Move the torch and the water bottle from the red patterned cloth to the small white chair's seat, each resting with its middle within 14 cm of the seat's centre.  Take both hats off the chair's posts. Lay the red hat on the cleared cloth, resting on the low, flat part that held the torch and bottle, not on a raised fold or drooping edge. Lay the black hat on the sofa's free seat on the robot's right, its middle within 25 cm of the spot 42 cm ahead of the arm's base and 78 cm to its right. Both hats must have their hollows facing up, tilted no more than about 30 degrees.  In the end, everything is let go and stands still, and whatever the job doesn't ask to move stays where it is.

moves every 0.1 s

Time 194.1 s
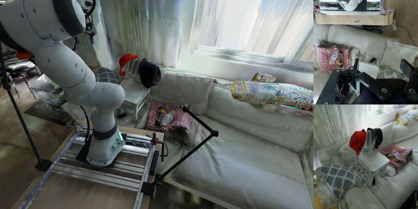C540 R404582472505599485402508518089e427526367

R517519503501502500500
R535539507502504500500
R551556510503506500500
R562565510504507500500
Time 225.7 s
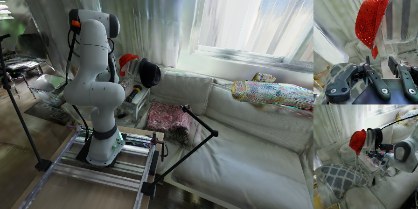C540 R415672553522522595584546470046e431549452

R501492500
R501494499
R501495498
R501496498
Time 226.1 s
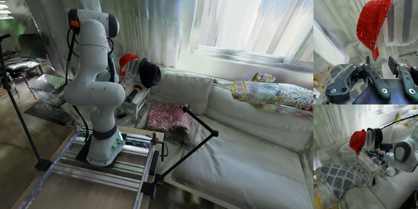C540 R415671554522520595584545471046e431549452

R501497497
R501499496
R501500496
R501500497
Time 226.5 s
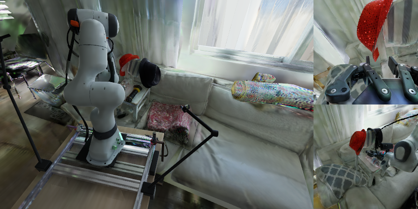C540 R415670554522520595585545471046e430548451

hold
hold
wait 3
R499507509
R498513517501501500500
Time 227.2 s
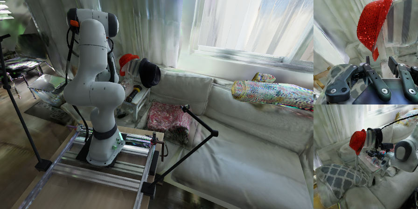C540 R415670553522520595585545471046e430548451

R497519525
R495526532502501499500
R500529547
R505530559e494543531
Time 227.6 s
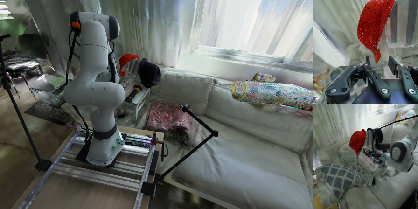C540 R416672561523518596585545472046e430552455

R508528562e494542529
R508527559
R504524547
R501522537
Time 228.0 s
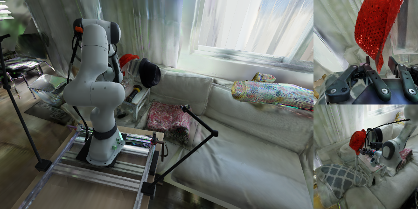C540 R419675575523516596585545472046e429560460

R499520524e493522512
R497518516e493517509
R496516510497500500460
R495514508498500501460
